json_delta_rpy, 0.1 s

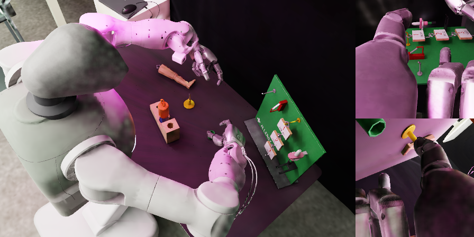R 472 -190 96, 1 69 -72, -100 6 5, 55, tips -55 -64 201, -51 -130 201, -26 -78 97, -6 -81 91, 13 -87 80. L 530 -76 264, -56 -81 -18, 63 -27 -73, 58, tips -56 66 195, -58 136 196, -28 80 95, -8 83 91, 11 89 81. Camera -20 -527 1156, 33 39 -86, 77 -64 0

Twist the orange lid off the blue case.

{"right": {"position": {"x": 0.3, "y": -6.9, "z": 23.0}, "rotation": {"roll": -0.1, "pitch": -0.1, "yaw": 0.2}, "grip": 0.69, "thumb": {"thumb_x": -0.7, "thumb_y": 1.7, "thumb_z": 0.1}, "index": {"index_x": -0.8, "index_y": -2.1, "index_z": 0.1}}, "left": {"grip": 0.62}}
